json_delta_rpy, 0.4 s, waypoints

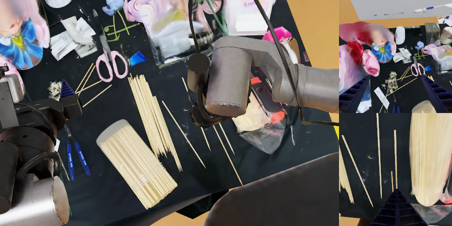R 300 -112 42, 0 0 -100, 7 -100 0, 1. L 437 216 244, 80 -13 -58, -15 -99 3, 103. Camera 155 60 1009, 20 -7 -98, -35 -94 0

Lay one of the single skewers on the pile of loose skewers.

{"right": {"position": {"x": 31.4, "y": 97.1, "z": 1.0}, "rotation": {"roll": 4.8, "pitch": 0.2, "yaw": -2.8}, "grip": 0.00}}
